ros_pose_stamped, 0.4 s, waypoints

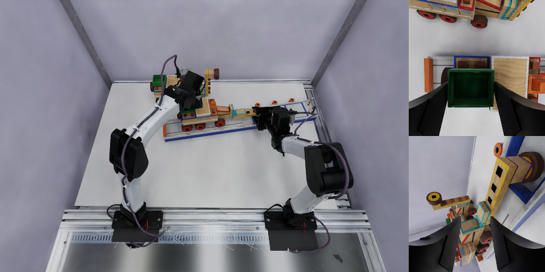R 446 -198 129, 90 12 -41, -39 -18 -91, 45. L 444 108 192, 69 11 -71, 18 -98 3, 67. Camera -173 15 960, 51 2 -86, 1 -100 -2
right_pose: {position: {x: 0.4459, y: -0.1982, z: 0.1289}, orientation: {x: -0.666, y: 0.511, z: -0.382, w: 0.387}}
right_gripper: {position: 0.0446}
left_pose: {position: {x: 0.4437, y: 0.1082, z: 0.1924}, orientation: {x: -0.921, y: -0.088, z: -0.380, w: 0.023}}
left_gripper: {position: 0.0674}

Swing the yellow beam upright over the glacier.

right_pose: {position: {x: 0.4564, y: -0.2015, z: 0.0848}, orientation: {x: -0.658, y: 0.548, z: -0.340, w: 0.388}}
right_gripper: {position: 0.0458}
left_pose: {position: {x: 0.4444, y: 0.1104, z: 0.1924}, orientation: {x: -0.920, y: -0.083, z: -0.381, w: 0.023}}
left_gripper: {position: 0.0669}
